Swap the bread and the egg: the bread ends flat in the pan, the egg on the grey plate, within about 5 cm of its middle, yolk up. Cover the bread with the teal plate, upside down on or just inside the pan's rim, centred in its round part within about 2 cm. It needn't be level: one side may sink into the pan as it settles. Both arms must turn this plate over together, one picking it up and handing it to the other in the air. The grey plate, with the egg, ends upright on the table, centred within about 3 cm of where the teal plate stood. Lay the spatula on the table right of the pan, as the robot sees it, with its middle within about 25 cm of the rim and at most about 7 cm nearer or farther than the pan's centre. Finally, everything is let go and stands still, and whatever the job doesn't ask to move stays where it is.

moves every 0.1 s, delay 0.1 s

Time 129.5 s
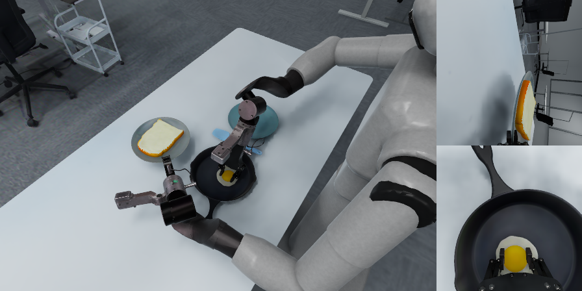C553 R509691362472588462419499558037e591617431 L458676372470542586486409539003e545650274

R500501500500500500494
R500500500500500500494
R500500500500500500504
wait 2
R500498500
R500495500
R500485501 L503496497
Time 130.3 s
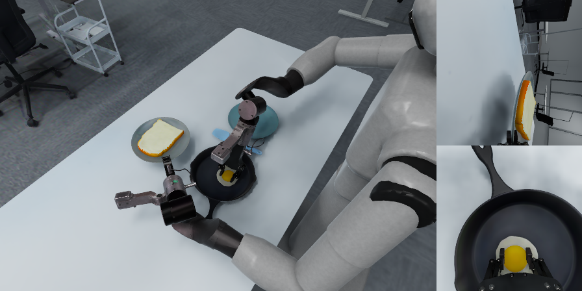C553 R509691362472588462419500558037e592616432 L458676372470542586486409539003e546650273

R499474501 L506492494500501500498
R500467507 L512490486500505501498
R503466512 L517490480500508503498
R510470525 L522493474499513504498
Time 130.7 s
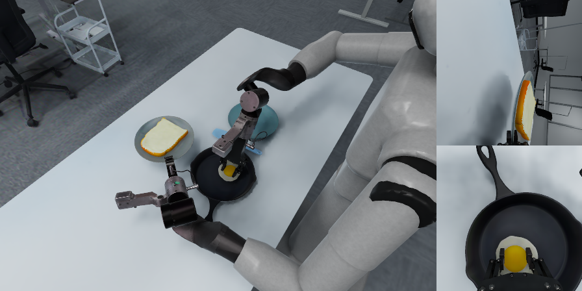C553 R511682364473588462419500558037e593613435 L462673369474541588489409539003e546649270

R516473533 L527495471499517505498
R519479540 L525499469499518505498
R519481540 L525503469499519505498e489476470
R520482541 L522503472499517505498e487475472
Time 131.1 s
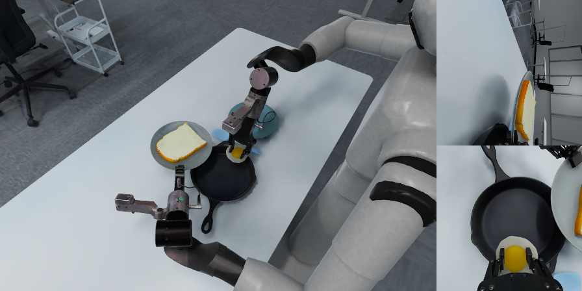C553 R518673377473588462419500558037e602607445 L473670358495539592507408539003e546644260

R520483542 L520505474497515504498
R518484539 L514504483498510502498
R517485535 L507501490499506501498e491483487
R511489524 L504502494499503500498e491482487
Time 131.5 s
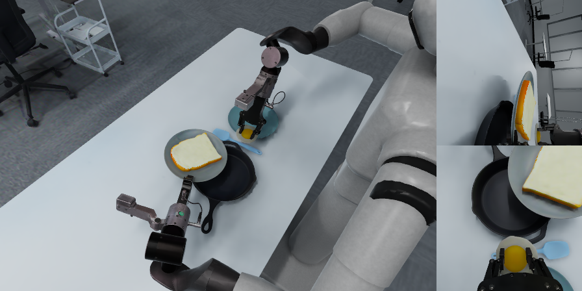C553 R528667394473588461419500558037e615600453 L481670350511540591520409537003e542636252

R506493515 L501503496
R502495506 L501502499
R500496503 Le498495497
R499497500 Le498495497
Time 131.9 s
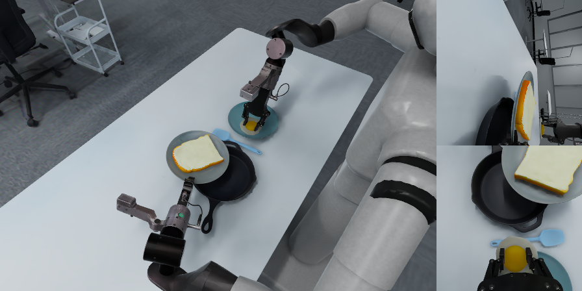C553 R530665398472588462419500559037e620598455 L481671349511541591520410538003e540633250

R499498500
R498498500
R498498500
R499498500
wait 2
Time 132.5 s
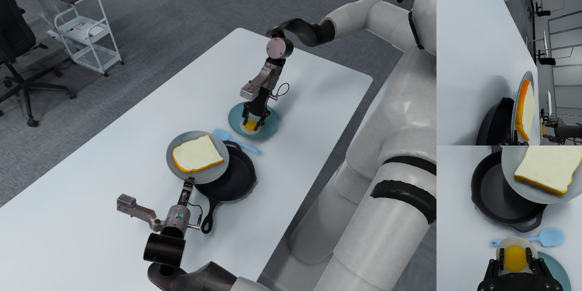C553 R530665398472588462419499558037e620598455 L481671349511541591520410538003e540632249

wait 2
L502501499501500503498
L505503498501500506498
L511507495502500511498e509485481
L515509494503500516498e513482477
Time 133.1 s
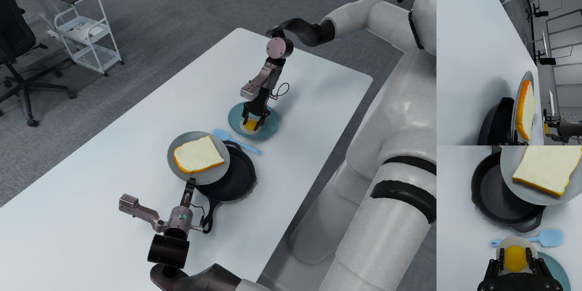C553 R529665398472588462419499558037e620598455 L482672349508539592526411536003e542631247

L520514491501501516498
L519511493502501514498
L515506495502500513498
L512502496502500512498
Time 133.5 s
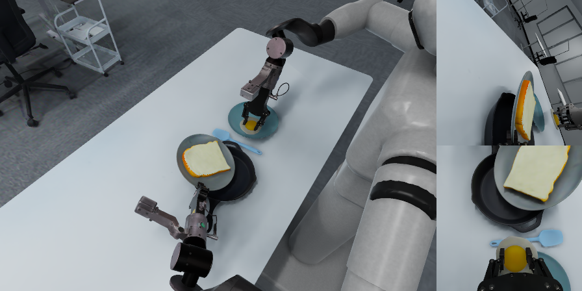C553 R529665398472588462419499558037e620598455 L489675346498537593549419533003e549626239

L509498497502500512498
L507496498502500511498
L507496498502500510498
L506496498502500510498
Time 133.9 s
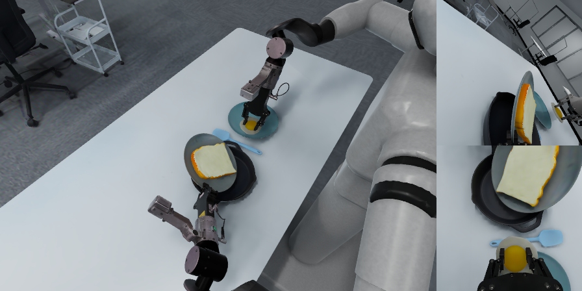C553 R529665398472588462419499558037e620598455 L492674345493533594562428530003e554625236

L506496498502500510498
L506496499502500510498
L504496499502500510498
L502495499502500510498
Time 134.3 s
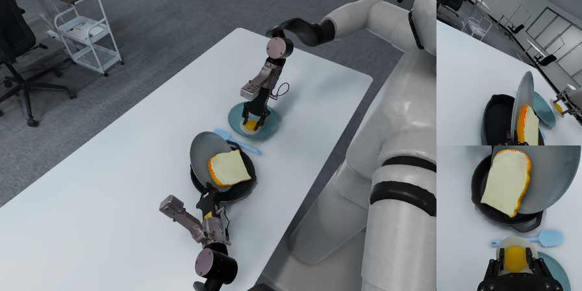C553 R529665398472588462419499558037e620598455 L494672345488528595573437528003e558625235

L493495501502499510498
L485496503502499509498e499510506
L477496504502500508498
L473495504502500508498
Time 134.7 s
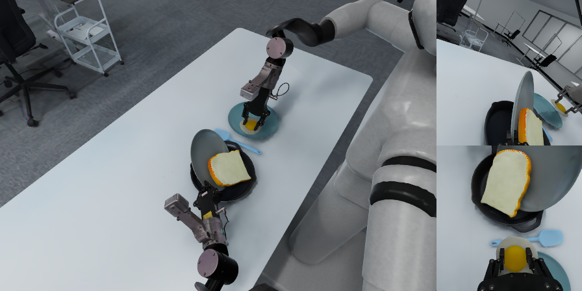C553 R529665398472588462419499558037e620598455 L489670346485524596580446526003e558627237

L472494504501499508498
L474494505501499507498
L474493505501500505498
L473492505500500503498
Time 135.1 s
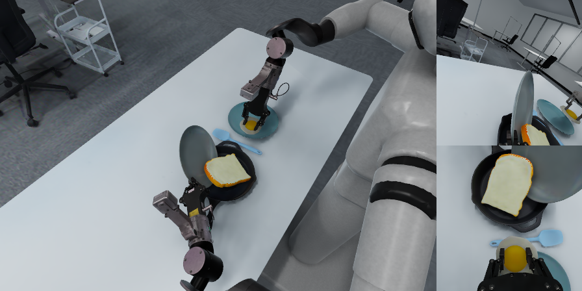C553 R529665398472588462419499558037e620598455 L479668348483520596585453525003e552629240

L473490505
L474488505
L474489504
L474490504e486506513
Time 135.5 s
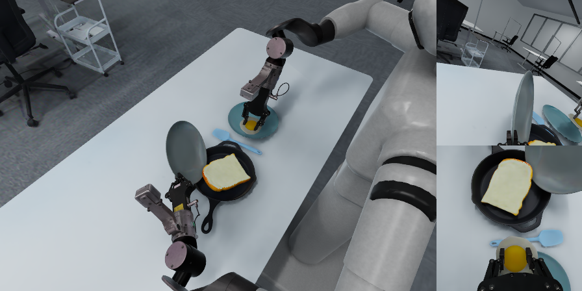C553 R529665398472588462419499558037e620598455 L469664350483521596585454525003e546631245

L474492504500499498498e485506515
L474494505500499496498
L480496504
L485497503500500499498
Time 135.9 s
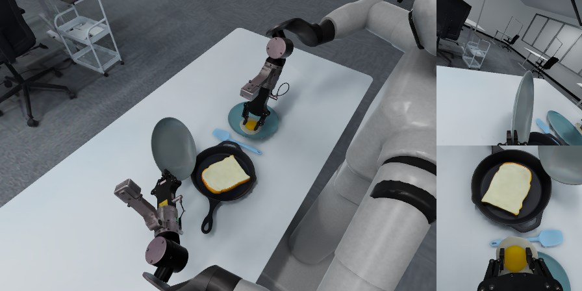C553 R529665398472588462419499558037e620598455 L461662351483522596583451526003e540632249

L493499502
L496499501
hold
hold
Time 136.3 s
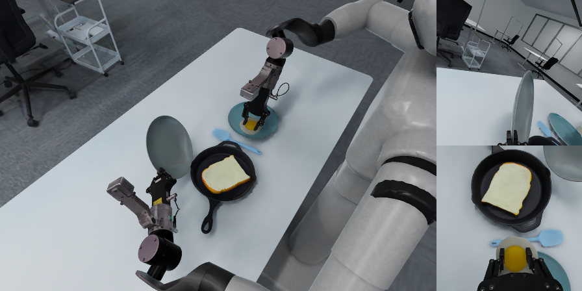C553 R529665398472588462419499558037e620598455 L459661352484522596583451525003e538632251

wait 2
L500502500499499495498
L501503501498499490498
R493499495 L504502503496500481498
R486498489 L507502505494500474498
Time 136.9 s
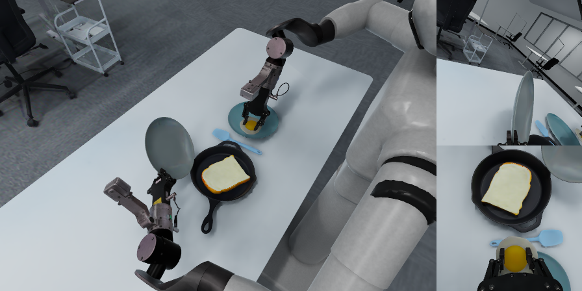C553 R529665398472588462419499558037e618598455 L460663352486526595576441527003e538632251

R473497480 L522504506494501473498
R464496474 L537507508494502473498
R460495469 L549511510494504474498
R459495469 L554512511495504476498
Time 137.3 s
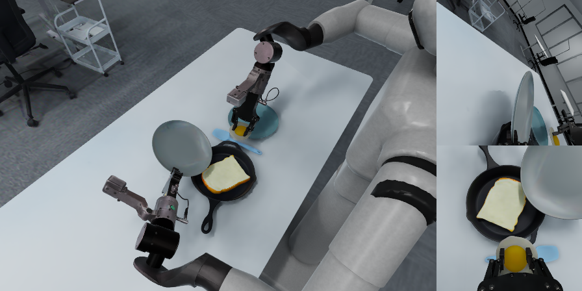C553 R518664389472588462419499558037e607599450 L471666355501538592547418533003e537633253

R465500473 L557512511495503476498
R471505478 L559512510495504475498e506495489
R483514488 L544510507496503482498e494480482
R494521495 L529513501494503489498
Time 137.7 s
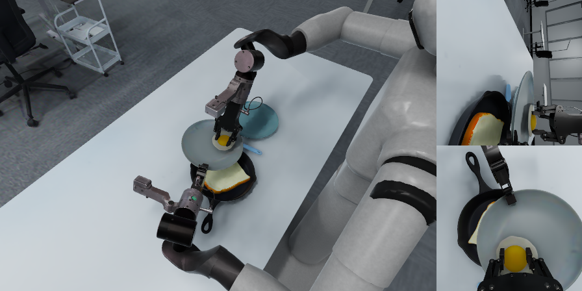C553 R504664379471588462419499558037e594600441 L495671360521541589515409538003e541635252

R500519500 L515506500498502494498
R501513499 L505502500e491485492
R500506500 Le491486493
R500504500 L500502498
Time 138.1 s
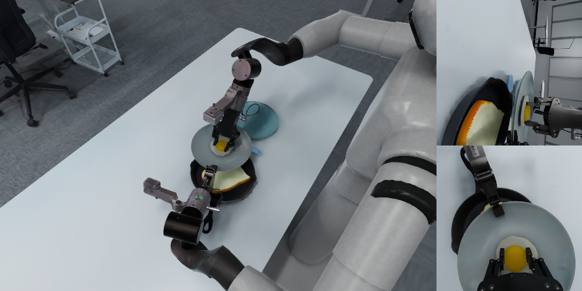C553 R504669379472588462419499558037e593602440 L499672360525541588511409539003e539631249

R500502500
R500502499
R500502499
R500502500
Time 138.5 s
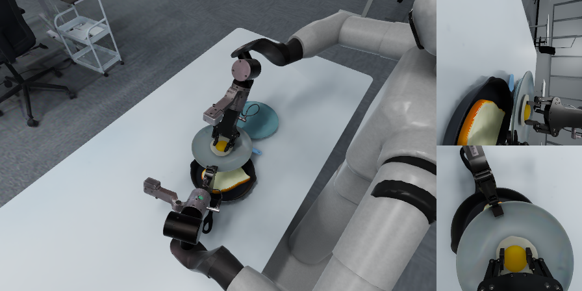C553 R504670379472588462419499558037e593602440 L499672360525541588511409539003e538630249

hold
hold
hold
hold
R500500500500500500514
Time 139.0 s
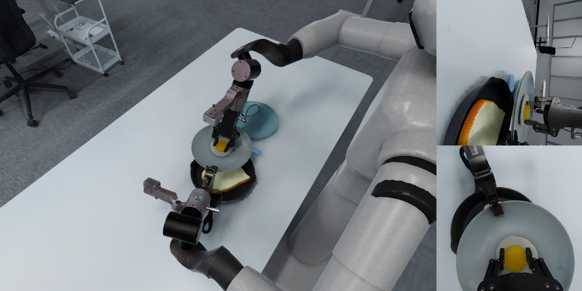C553 R504670379472588462419499558037e592602439 L499672360525541588511409539003e538629248

R500499500500500500514
R500489500500500500510
R500479500
R506471507496504499471
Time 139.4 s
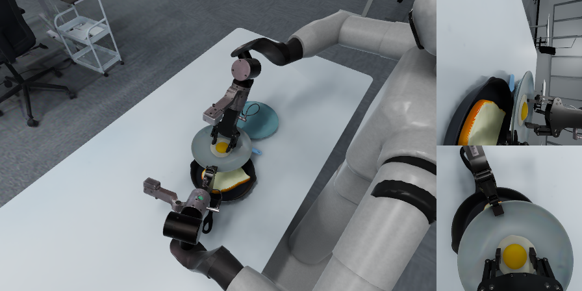C553 R504667379472588462419499558050e594602441 L499673360525541588511409539003e538629248

R512470515493508497471
R523484532487516494480
R533496541482522492495
R540508550480526490500
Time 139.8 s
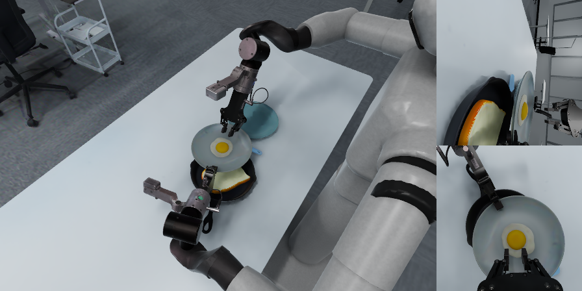C553 R513659390470583453434517573021e607604447 L499673360525541588511409539003e538629248

R541510549479526490500
R540511549480525490500
R539510547481524490500e560505509
R540510548481525490500e559498506
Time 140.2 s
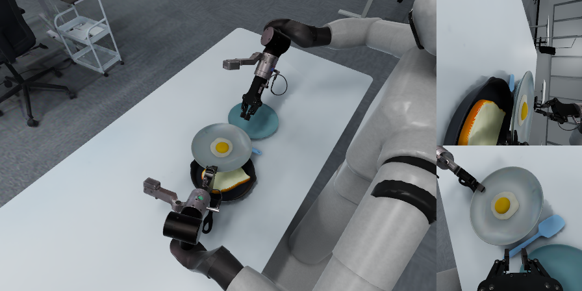C553 R529662408462571441467549581021e632611453 L499673360525541588511409539003e538629248

R540511552481526490500
R540511550481525490500
R539511549482525490500
R540511550481526490500
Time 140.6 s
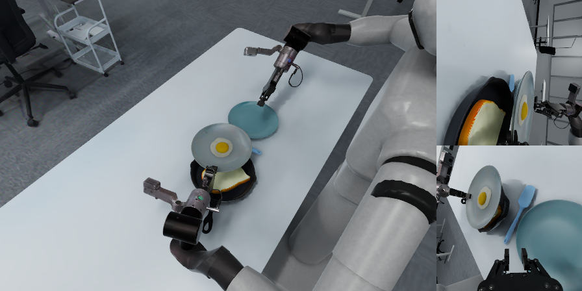C553 R542665425450561438500571571021e651610454 L499673360525541588511409539003e538629248

R542512552480526490500
R539516549482524490500
R536517544483522491500
R525525528489514493500
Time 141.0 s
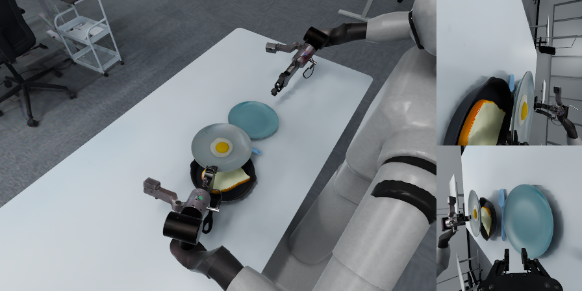C553 R559670447435550443533586538021e664605452 L499673360525541588511409539003e538629248

R515532516495508496500
R504525504497503499500
R502520501
R499508499
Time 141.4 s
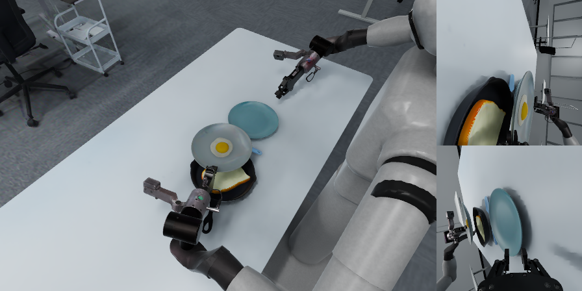C553 R563681451433550445539586532021e665607451 L499673360525541588511409539003e538629248

R500502499
hold
hold
R497504497
R494508494
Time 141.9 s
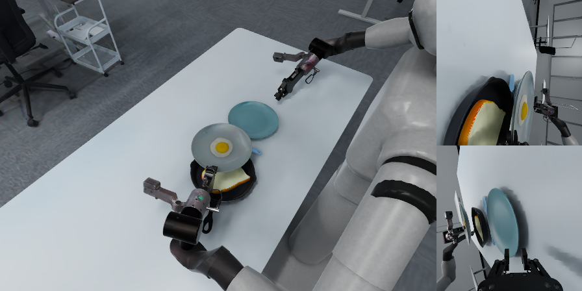C553 R562682451433550445539586532021e664608451 L499673360525541588511409539003e538629248

R491516489
R489521487
R488518486
R488511488
